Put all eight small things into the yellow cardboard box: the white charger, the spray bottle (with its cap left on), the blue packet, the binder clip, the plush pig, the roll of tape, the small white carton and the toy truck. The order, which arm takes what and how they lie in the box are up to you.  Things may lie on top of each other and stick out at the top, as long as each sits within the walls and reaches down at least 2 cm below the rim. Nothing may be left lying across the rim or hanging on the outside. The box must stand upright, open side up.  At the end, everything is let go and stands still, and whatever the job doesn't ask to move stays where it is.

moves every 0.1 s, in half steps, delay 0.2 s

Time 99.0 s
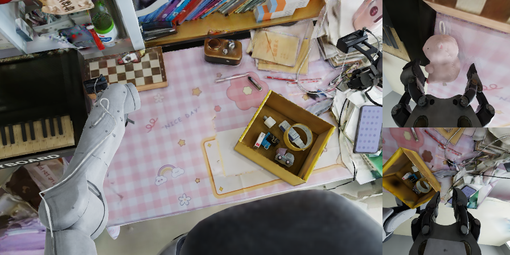C574 R608702338489597523590499545029e641635250 L424752329463592510585529545092e437663249

L498502498500498500460
L498502498500498500460
L498502498500500500460
L500484498
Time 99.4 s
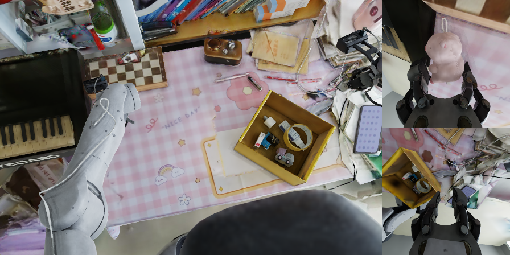C574 R608702338489597523590499545029e641635250 L424752329463592510584529545078e437663249

L500466496
L496436500
L496414503
L495440507
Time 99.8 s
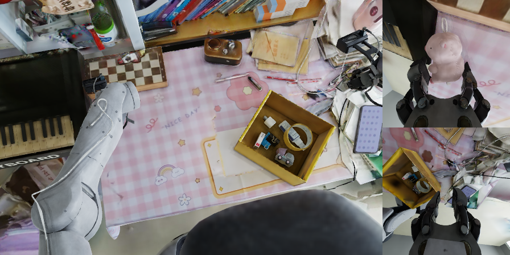C574 R608702338489597523590499545029e641635250 L425747328464593509585529545078e434662249

L495478505e494498497
L498502498
L502504496
L502504496
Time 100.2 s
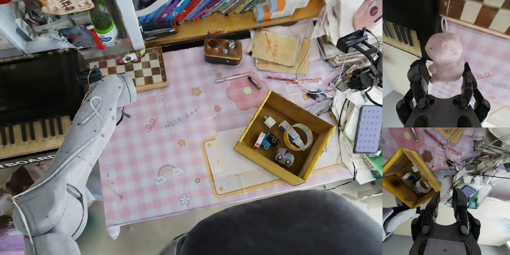C574 R608702338489597523590499545029e641635250 L424738329463592510584529545078e428658248

hold
hold
hold
hold
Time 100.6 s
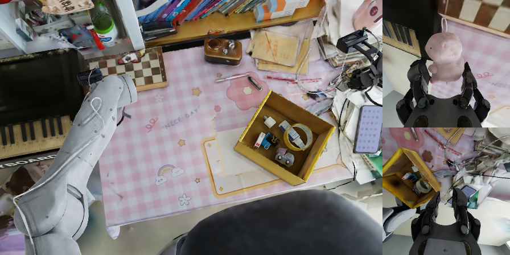C574 R608702338489597523590499545029e641635250 L425738329463592510585529545078e428658248

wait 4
L512476499500502498490
L525452497502506498490
L542442499506514497490
L555448496507516495490
L563462491505516495490
L565468492506516497490
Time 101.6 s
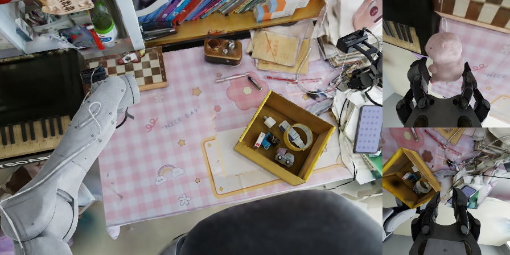C574 R608702338489597523590499545029e641635250 L431731327466593513588526541078e423656246

L565474492507516495490
L568476490507516495490
L568478490505516495490
L570482488505518495490e498488504
